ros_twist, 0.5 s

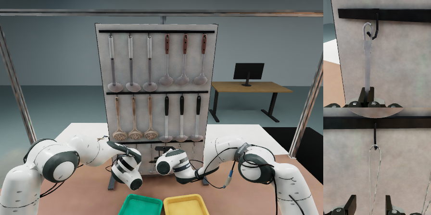R 632 -12 248, 87 -3 -49, -2 -100 2, 42. L 628 285 232, 88 42 -24, 43 -90 -1, 6. Camera -394 -2 1057, 92 1 -38, 2 -100 0

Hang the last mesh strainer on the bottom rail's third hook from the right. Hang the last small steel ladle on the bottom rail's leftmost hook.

right_twist: {linear: {x: -0.023, y: 0.000, z: 0.012}, angular: {x: 0.01, y: 0.01, z: 0.01}}
right_gripper: {position: 0.043}
left_twist: {linear: {x: 0.001, y: 0.000, z: 0.000}, angular: {x: 0.00, y: 0.00, z: 0.00}}
left_gripper: {position: 0.000}
